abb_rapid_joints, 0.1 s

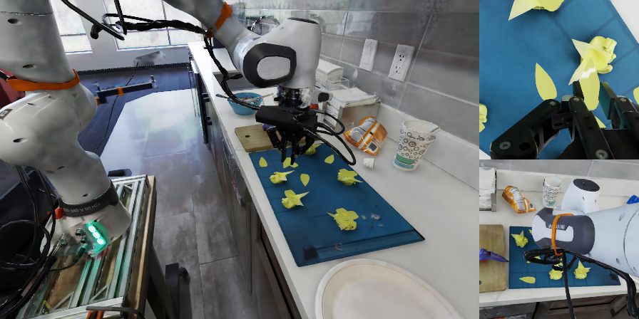R joints -9 8 7 -128 -1 137 -48, 539 -13 75, 0 1 -100, -73 69 1, 24. Camera 289 -535 451, 17 82 -55, 97 -22 -4
MoveAbsJ [-8.8,7.7,7.3,-128.2,-0.5,136.6,-48.5], vmax, fine, tool0;
g_MoveTo 24.0;

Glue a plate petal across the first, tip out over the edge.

MoveAbsJ [-10.2,6.0,4.6,-130.3,-0.5,137.1,-37.8], vmax, fine, tool0;
g_MoveTo 0.3;
